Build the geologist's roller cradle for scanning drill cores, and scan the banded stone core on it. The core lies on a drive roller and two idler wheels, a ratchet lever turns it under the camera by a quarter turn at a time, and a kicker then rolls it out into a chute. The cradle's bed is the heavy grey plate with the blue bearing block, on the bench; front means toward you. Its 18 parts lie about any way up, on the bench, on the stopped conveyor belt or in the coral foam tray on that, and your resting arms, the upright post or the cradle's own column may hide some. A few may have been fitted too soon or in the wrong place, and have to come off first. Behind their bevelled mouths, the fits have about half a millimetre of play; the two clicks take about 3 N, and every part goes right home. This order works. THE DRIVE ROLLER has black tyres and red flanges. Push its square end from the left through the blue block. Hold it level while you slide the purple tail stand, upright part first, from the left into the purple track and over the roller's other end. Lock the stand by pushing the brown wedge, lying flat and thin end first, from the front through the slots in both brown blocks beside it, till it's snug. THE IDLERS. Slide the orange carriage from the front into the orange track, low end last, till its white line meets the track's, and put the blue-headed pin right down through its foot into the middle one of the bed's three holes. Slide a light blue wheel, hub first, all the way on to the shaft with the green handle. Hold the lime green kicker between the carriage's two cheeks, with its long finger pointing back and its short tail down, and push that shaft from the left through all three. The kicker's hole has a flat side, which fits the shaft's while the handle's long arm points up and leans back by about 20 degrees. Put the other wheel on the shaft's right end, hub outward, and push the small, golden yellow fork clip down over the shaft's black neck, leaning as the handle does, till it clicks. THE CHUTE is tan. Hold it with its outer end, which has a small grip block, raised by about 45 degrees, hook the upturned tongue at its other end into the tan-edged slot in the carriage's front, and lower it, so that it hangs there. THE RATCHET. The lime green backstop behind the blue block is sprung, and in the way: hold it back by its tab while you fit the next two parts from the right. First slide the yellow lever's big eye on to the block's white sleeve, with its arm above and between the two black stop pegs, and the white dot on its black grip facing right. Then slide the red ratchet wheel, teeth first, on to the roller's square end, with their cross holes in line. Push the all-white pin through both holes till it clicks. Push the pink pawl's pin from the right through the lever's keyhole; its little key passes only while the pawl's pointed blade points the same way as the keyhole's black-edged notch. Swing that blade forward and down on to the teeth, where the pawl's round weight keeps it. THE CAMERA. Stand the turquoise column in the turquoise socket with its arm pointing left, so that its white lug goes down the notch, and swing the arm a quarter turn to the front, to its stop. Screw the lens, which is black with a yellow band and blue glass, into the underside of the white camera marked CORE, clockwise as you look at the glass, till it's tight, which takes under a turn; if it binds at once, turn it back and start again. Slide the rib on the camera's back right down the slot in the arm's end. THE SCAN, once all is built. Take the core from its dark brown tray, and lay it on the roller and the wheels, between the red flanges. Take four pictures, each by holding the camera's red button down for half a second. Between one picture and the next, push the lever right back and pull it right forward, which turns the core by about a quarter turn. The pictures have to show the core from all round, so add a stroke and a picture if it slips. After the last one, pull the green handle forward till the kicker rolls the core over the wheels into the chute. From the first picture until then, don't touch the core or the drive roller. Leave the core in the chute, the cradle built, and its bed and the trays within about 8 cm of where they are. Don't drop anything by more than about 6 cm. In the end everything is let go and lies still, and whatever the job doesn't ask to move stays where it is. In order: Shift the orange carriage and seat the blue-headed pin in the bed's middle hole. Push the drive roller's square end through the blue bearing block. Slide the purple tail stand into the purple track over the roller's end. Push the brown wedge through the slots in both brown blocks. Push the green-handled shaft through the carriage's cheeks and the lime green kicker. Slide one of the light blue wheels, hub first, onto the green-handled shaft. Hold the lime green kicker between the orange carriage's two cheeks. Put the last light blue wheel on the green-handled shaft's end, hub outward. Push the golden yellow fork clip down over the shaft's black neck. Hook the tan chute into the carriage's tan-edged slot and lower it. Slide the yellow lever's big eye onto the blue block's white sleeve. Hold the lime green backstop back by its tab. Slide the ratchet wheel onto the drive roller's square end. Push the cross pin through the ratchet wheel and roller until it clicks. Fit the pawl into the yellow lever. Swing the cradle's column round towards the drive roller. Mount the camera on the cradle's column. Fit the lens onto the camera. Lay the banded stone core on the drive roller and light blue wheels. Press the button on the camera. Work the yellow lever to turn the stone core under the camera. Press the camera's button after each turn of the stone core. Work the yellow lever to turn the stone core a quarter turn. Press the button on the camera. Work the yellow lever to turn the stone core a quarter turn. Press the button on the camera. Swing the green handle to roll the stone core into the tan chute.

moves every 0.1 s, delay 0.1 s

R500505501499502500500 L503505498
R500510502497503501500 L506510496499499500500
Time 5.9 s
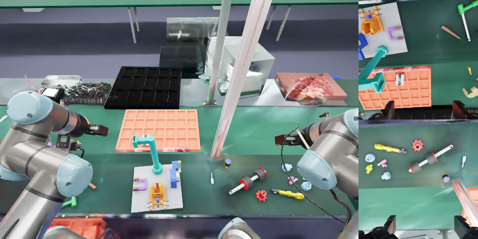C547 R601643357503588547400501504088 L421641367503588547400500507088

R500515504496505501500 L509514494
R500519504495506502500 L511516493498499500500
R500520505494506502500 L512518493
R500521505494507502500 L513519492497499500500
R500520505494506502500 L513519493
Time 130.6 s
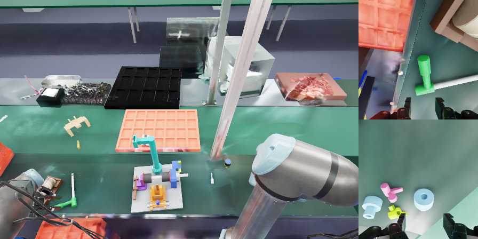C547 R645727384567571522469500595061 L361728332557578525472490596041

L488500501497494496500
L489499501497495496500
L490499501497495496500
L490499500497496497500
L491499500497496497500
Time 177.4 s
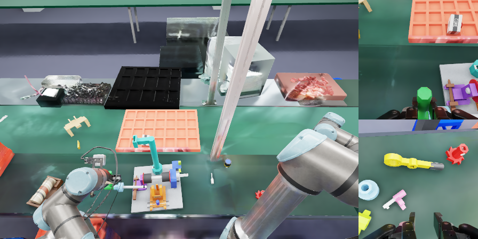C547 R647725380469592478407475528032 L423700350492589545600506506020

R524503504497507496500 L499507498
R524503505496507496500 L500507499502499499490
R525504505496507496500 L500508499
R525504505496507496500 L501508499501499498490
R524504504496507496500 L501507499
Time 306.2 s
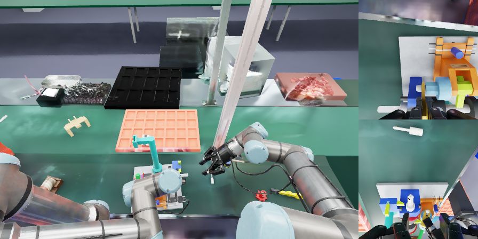C547 R526703362431570483517492402050 L491716353496592540401500490009

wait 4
L500499501499500499492
L500500501497500499492
L500501502495500499492
L500501502493501499492
L499502502492501499492
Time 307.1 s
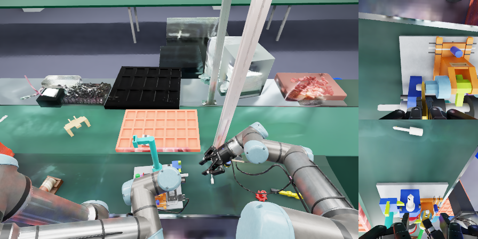C547 R526703362431570483517492402050 L491716353497593537401501490009

L499502502491501500492
L499502502493500500492
L499502501495500500492
L499502501
hold
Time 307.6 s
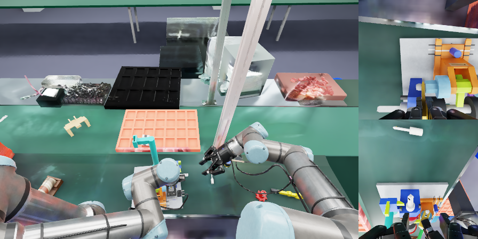C547 R526703362431570483517492402050 L491716354498595530400501490009

hold
hold
hold
hold
hold
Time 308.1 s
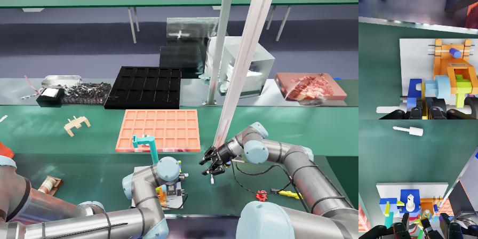C547 R526703362431570483517492402050 L491716354498595530400501490009

L500501500500500501492
L499502500499499502492
L499503499
L500503499
L500503498
L500504498
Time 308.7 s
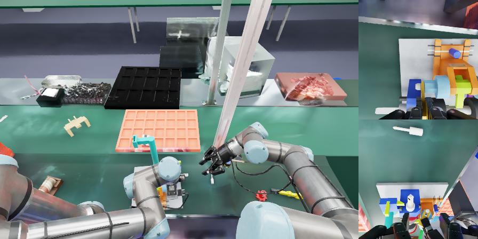C547 R526703362431570483517492402050 L491717354496596529401499489009

L500504498
L500505497
L499505497
L499504497
L499504496
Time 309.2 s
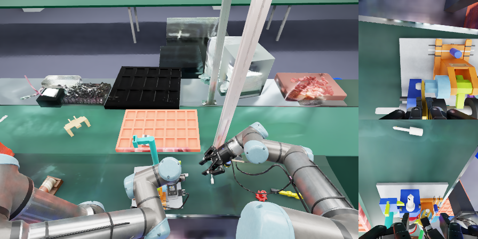C547 R526703362431570483517492402050 L491717354496595530401499489009

L499504496
L499504496
L499504497
L499504497
L499504497
L499504497
L499504497
L499504497
L499504497
L499504497
L499504496500500501492
L499503496502500501492
L499503495503500501492
L499503494504500501492
L499503494505501501492
L499502495505501501492
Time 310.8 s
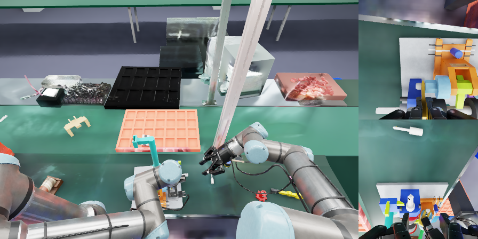C547 R526703362431570483517492402050 L491717354496594533401499489009

L499502495505500501492
L499502495505500501492
L499501496504500500492
L499501496
L499501497
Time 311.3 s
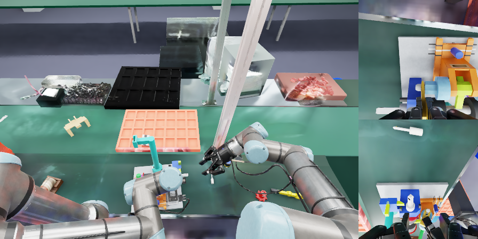C547 R526703362431570483517492402050 L491717353495592539401499489009

L499501497
L499501498
L499501498
L499501498
L500501498
L500501498
L500501498
L500501498
L500501498
L500501498
L500501499499500501514
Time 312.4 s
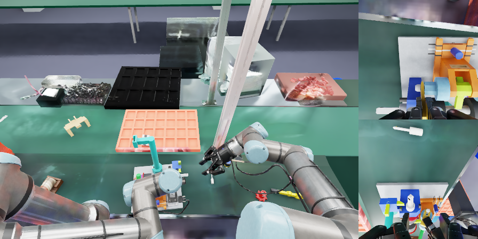C547 R526703362431570483517492402050 L491717353495592539401499489009

L499501500499500501508
L499500500499500501508
L499500500499500500508
hold
hold
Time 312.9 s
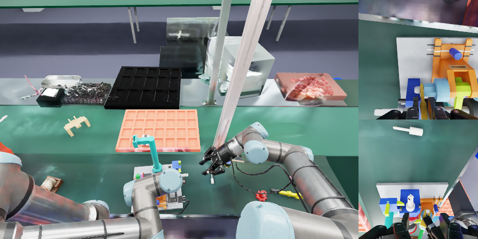C547 R526703362431570483517492402050 L490718353494592539401498489017

L502499500
L502499500
L502499500
hold
hold
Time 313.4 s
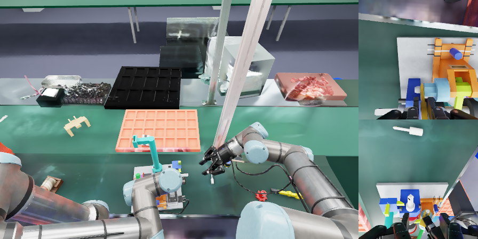C547 R526703362431570483517492402050 L491718353495592538401499489017

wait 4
L499497502498500500500
L499494503495500500500
L499491504490500500500
L499490505486500499500
L499491504481500499500
L499492504477500498500
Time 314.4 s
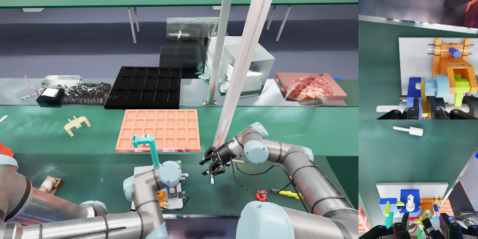C547 R526703362431570483517492402050 L491715354496596528401499489017

L499493503474500498500
L500493503471500498500
L500493503470500498500
L500493503470500498500
L500493503470500498500
